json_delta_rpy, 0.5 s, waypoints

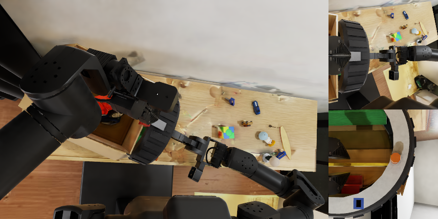R 285 8 213, 34 94 0, 1 0 100, 26. L 316 87 402, -20 -54 -82, -94 34 0, 0. Camera 277 230 1019, 9 -27 -96, 8 -96 28

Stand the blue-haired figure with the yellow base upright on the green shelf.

{"right": {"position": {"x": -41.4, "y": -111.1, "z": 0.4}, "rotation": {"roll": 0.0, "pitch": 0.0, "yaw": 0.1}, "grip": 0.25}, "left": {"rotation": {"roll": -0.1, "pitch": 0.0, "yaw": 0.0}}}
